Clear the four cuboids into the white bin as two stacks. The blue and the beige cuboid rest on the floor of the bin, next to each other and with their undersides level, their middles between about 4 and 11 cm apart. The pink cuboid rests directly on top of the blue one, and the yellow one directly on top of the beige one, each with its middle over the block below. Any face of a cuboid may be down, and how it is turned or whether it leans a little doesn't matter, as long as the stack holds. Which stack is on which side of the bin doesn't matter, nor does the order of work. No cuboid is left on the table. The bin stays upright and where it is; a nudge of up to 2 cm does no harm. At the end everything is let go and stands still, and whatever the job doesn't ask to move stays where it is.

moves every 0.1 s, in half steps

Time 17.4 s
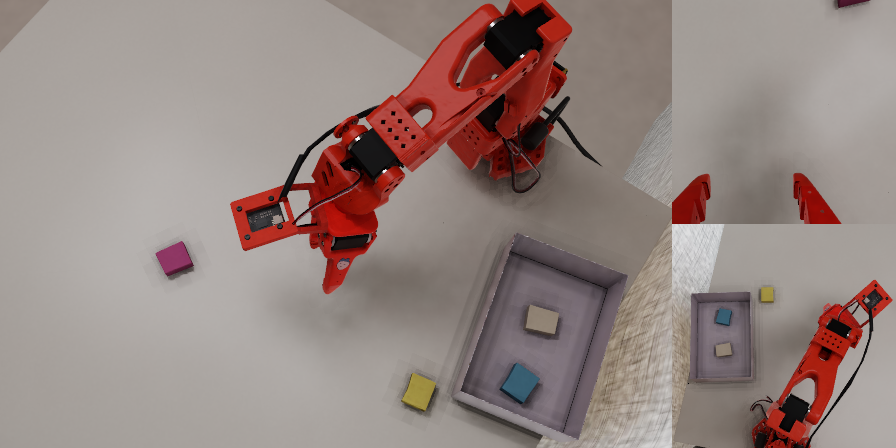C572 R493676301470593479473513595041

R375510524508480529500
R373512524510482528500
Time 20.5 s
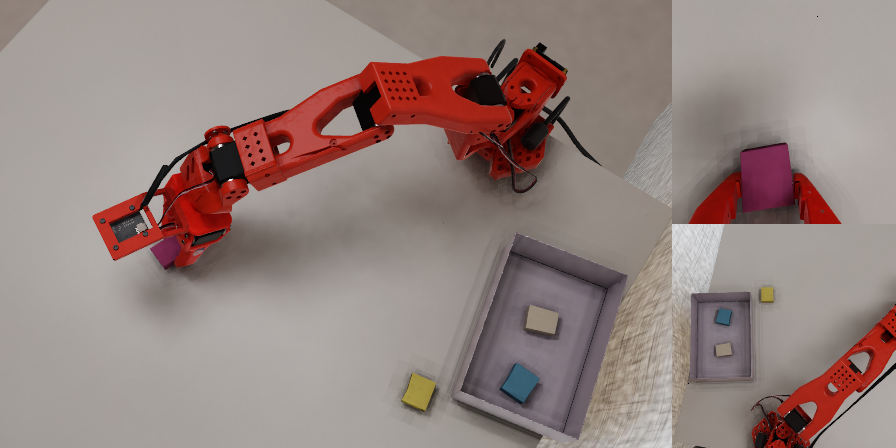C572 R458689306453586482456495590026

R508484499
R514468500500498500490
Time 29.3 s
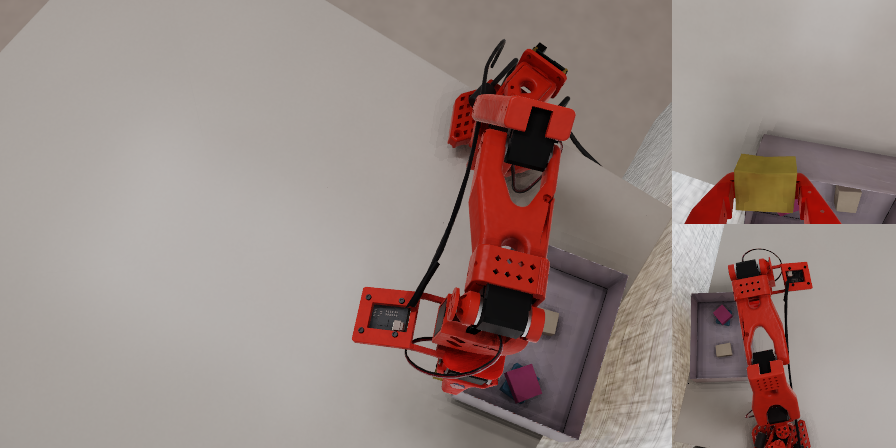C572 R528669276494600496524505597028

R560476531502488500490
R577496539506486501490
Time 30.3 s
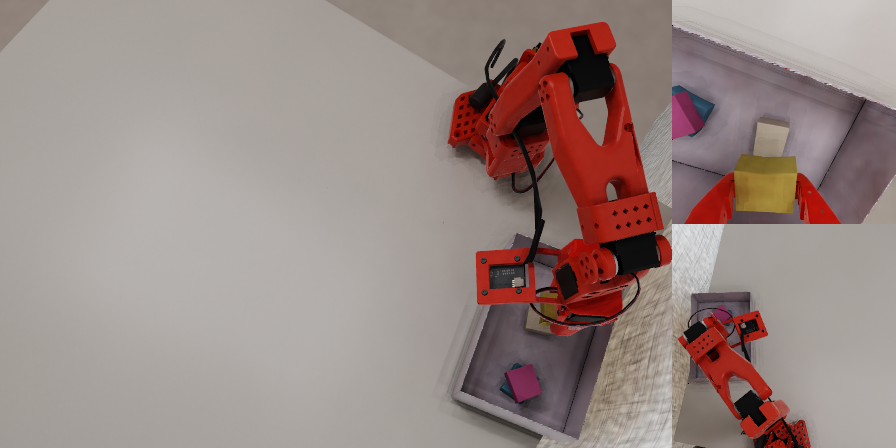C572 R552677289493600500508501600028

hold
R501516496
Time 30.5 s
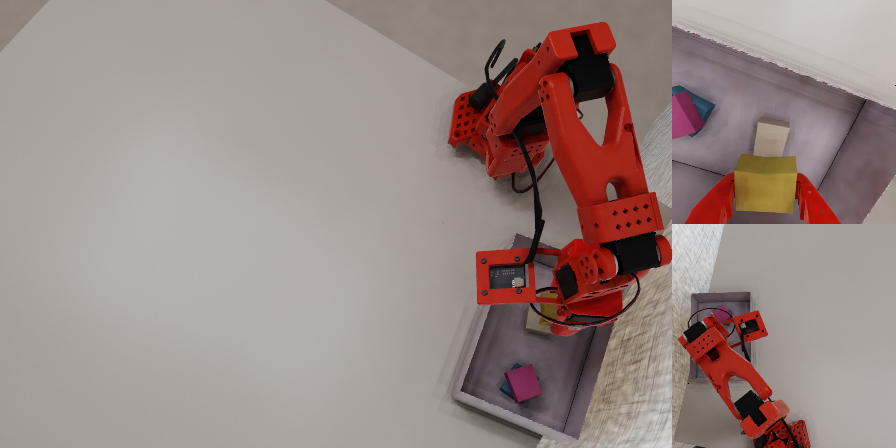C572 R553678289493600498508502600028

R503534494500500500490
R502538500
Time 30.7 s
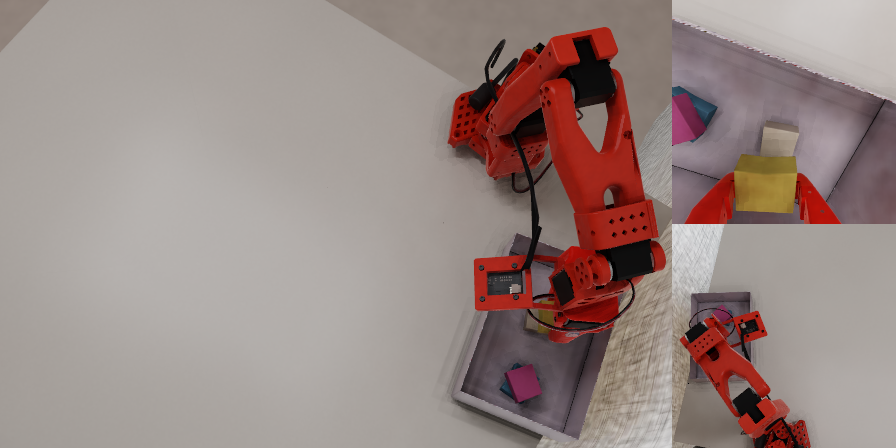C572 R553681288493600498509503600028

R500534502
R500522500
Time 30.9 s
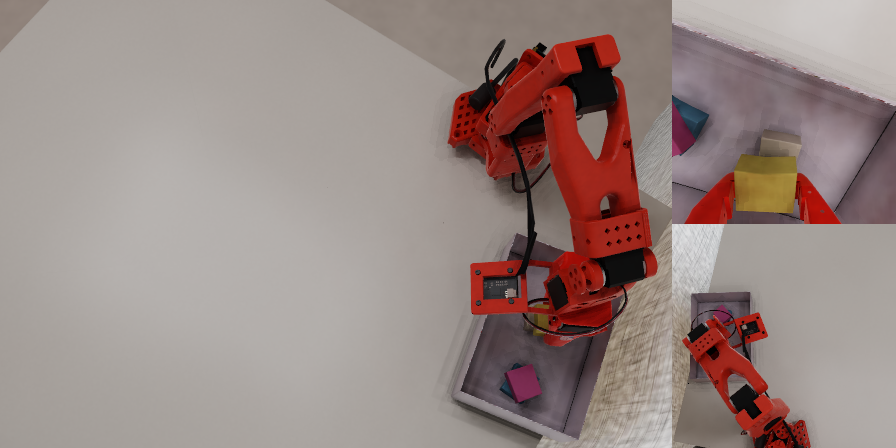C572 R552684288493600498509503600028

R500516502
R500508502500498500515
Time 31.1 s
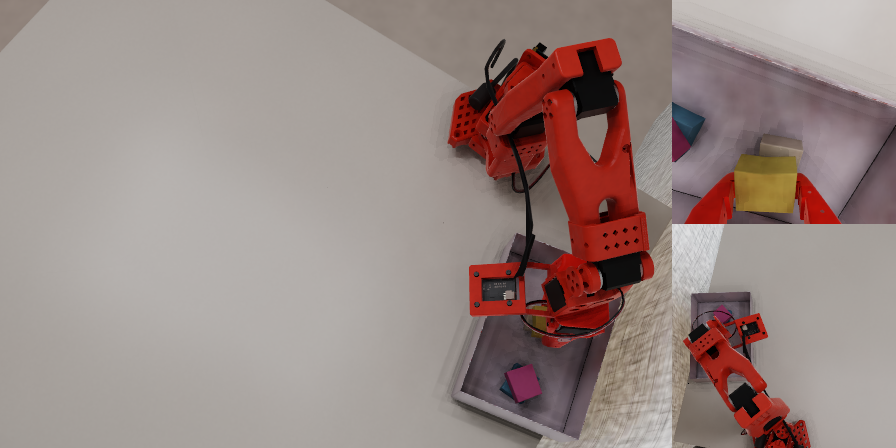C572 R552685288493600498509503600029

R499504504500498500515
R502500502500498500512
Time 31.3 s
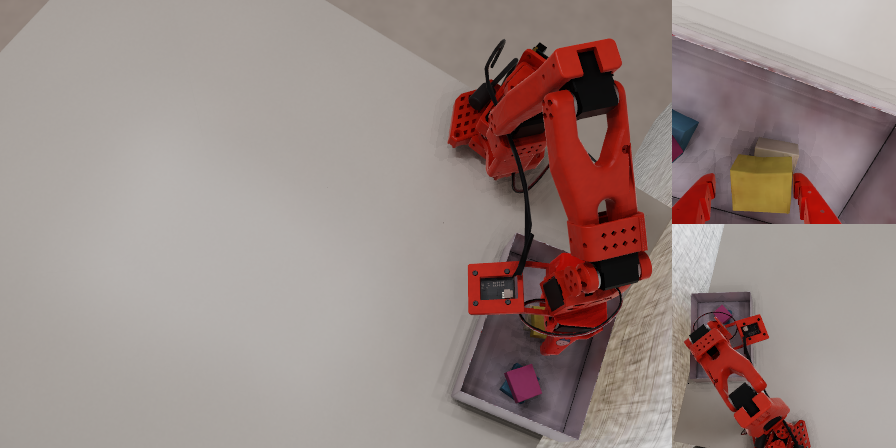C572 R552686288493600499509502600040

R500502502
hold
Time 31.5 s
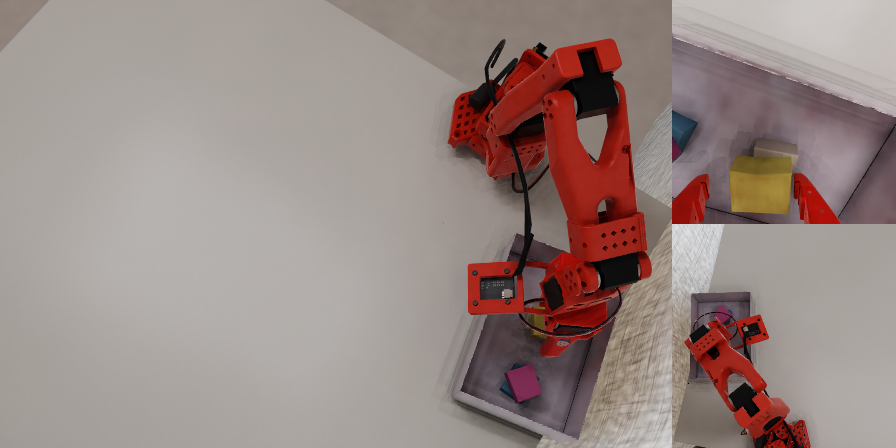C572 R552686288493600499509502600042

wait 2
R502480502
R503458505
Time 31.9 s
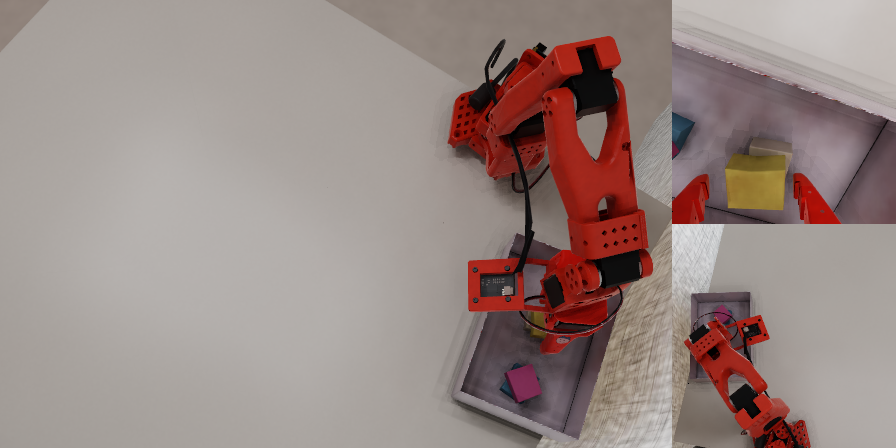C572 R552684289493600500509501600042

R496434512498504500506
R489420521498508500506
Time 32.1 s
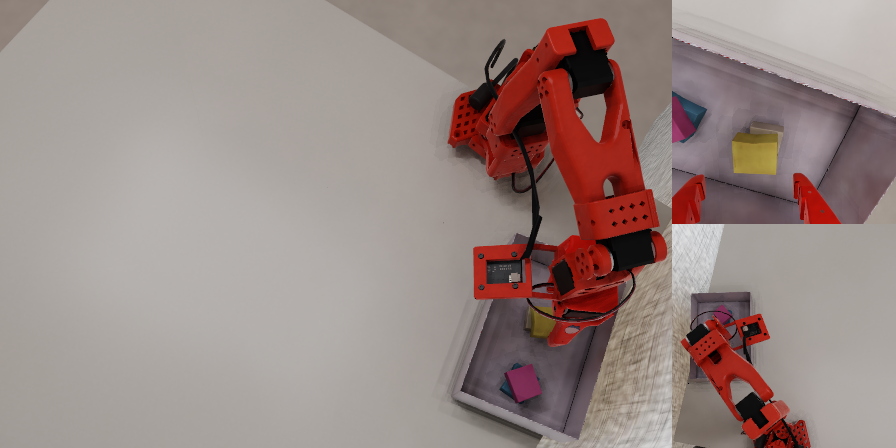C572 R552676291493600500509501600045

R493432523
R497448522498500500500
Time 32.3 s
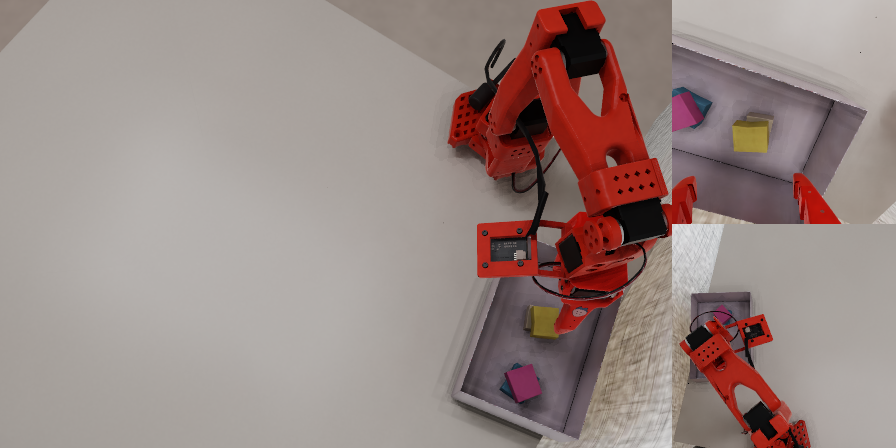C572 R552670294493600499510501600047

R498472512
R500490502
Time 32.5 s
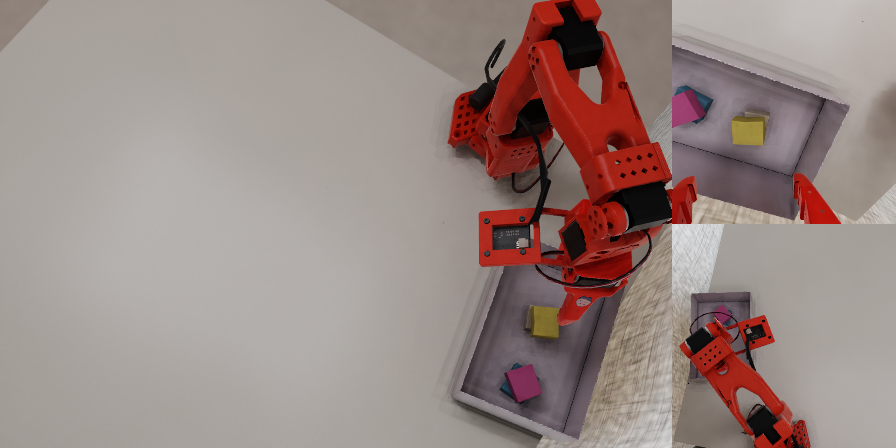C572 R552668294493600499510502600047

R498498502
hold
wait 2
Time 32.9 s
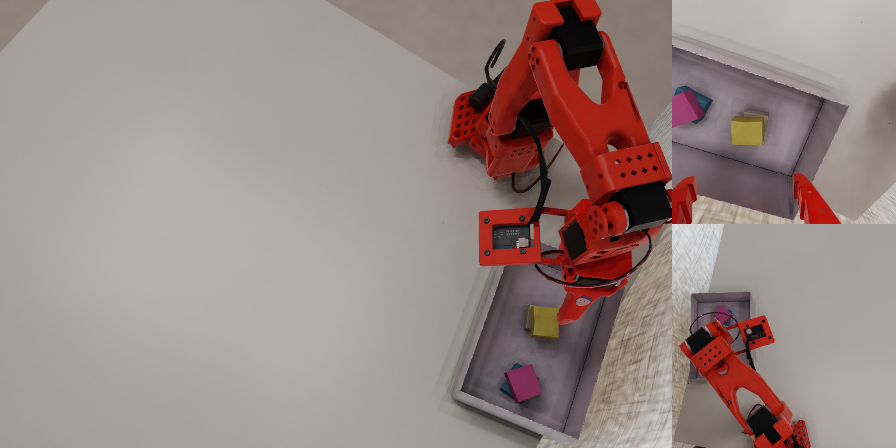C572 R551667294493600499510502600047

hold
hold
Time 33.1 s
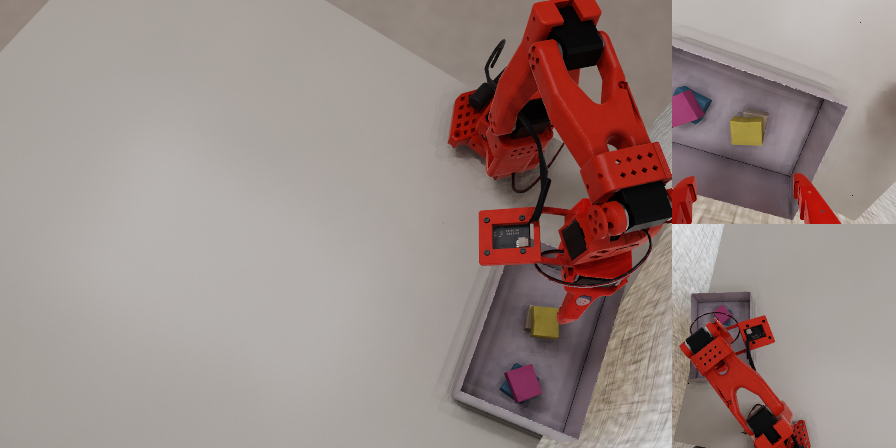C572 R551667295493600499510502600047

hold
hold
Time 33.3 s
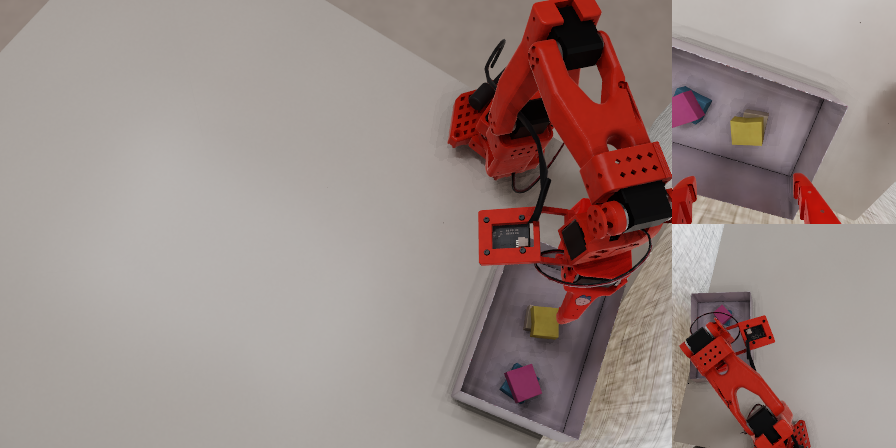C572 R551667295493600499510502599047

hold
hold
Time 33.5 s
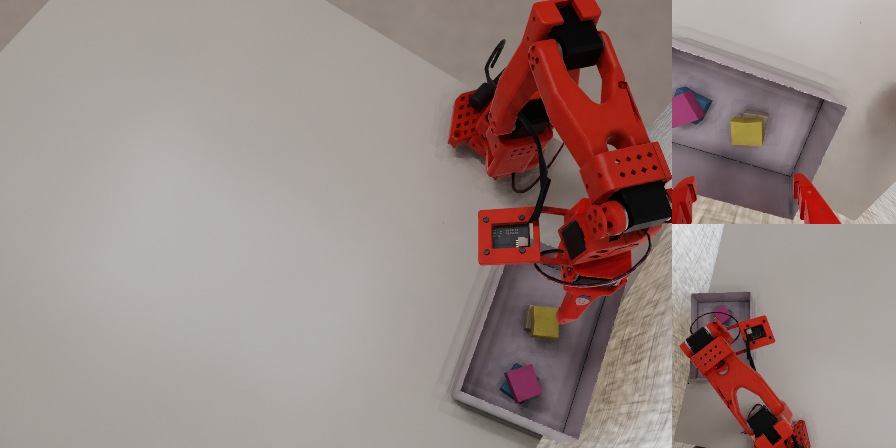C572 R551667295493600499510502599047

hold
hold
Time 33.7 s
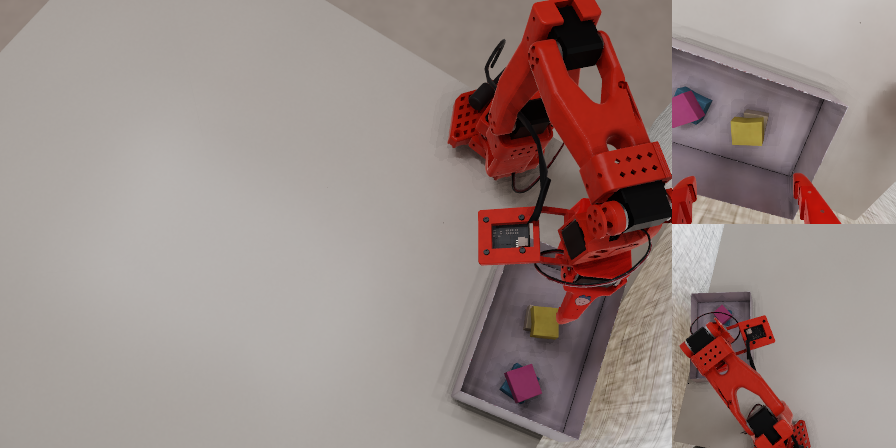C572 R551667295493600499510502599047

done
